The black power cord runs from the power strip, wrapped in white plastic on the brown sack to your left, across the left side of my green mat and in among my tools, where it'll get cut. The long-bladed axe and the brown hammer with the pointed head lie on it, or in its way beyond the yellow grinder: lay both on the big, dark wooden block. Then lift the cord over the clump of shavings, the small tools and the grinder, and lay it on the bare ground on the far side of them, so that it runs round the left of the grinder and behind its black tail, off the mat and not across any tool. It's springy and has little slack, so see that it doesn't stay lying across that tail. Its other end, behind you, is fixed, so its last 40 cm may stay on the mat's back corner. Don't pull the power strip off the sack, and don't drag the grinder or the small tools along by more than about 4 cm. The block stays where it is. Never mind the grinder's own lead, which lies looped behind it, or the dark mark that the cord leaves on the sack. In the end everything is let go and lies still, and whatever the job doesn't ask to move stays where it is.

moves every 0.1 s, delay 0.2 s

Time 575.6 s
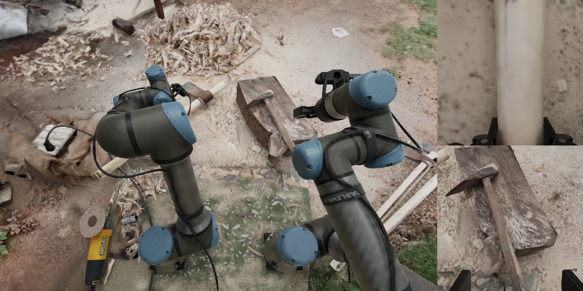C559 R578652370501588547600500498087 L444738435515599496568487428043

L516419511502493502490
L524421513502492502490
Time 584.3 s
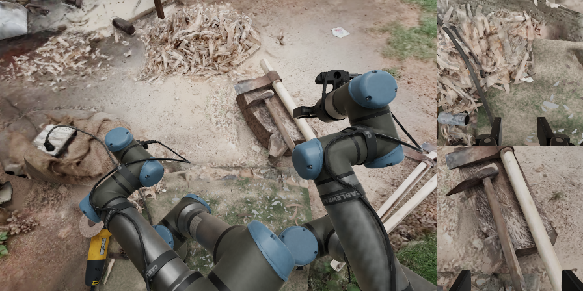C559 R578652370501588547600500498087 L424716331501600495597500523037

L484506486
L493502493
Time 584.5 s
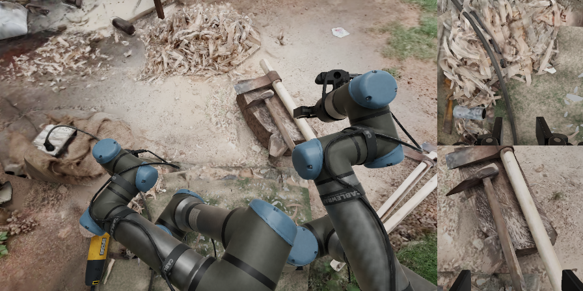C559 R578652370501588547600500498087 L418718327501600495597500523037

hold
hold
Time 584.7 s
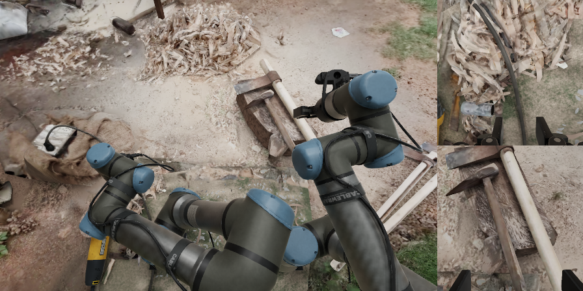C559 R578652370501588547600500498087 L416719324501600495597500523037

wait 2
L501515496500497500500
L503529493500494500500
L506549489500490500500
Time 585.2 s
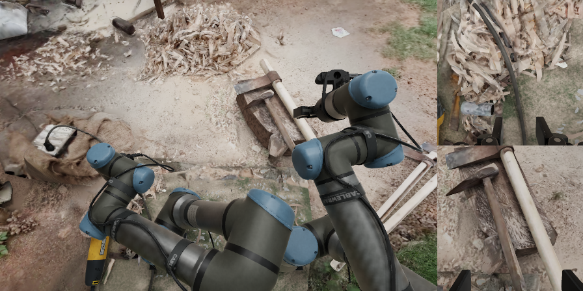C559 R578652370501588547600500498087 L416720324501600495597500523037

L507557487500488500500
L506551489500490500500
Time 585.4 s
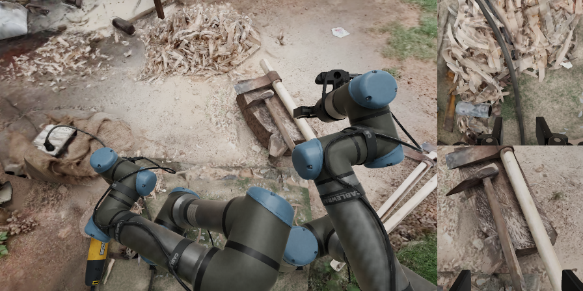C559 R578652370501588547600500498087 L417728322502600495596500529037

L504537492500493500500
L502524497
